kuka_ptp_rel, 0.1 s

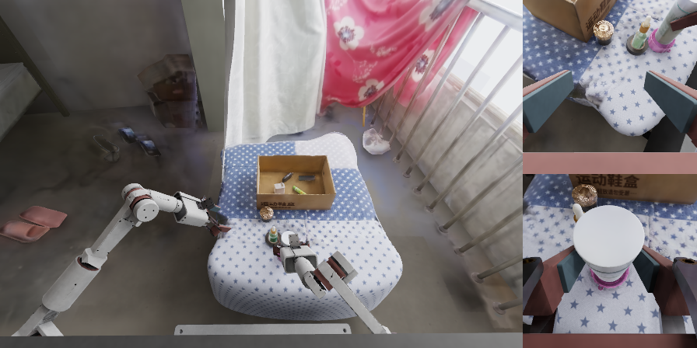R joints 104 -87 -130 -101 -12 76 36, 484 -86 87, 66 7 -75, 9 -100 -1, 48. L joints -97 -80 127 -116 -25 81 18, 541 124 143, 27 -52 -81, -88 -47 0, 77. Torso joints 353. Base. Camera 115 0 848, 66 0 -75, -1 -100 0

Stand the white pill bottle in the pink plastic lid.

R: PTP_REL {A1 -0.01, A2 0.07, A3 -0.13, A4 0.37, A5 -0.02, A6 -0.43, A7 0.13}
R: GRIP(42.0)
L: GRIP(78.2)
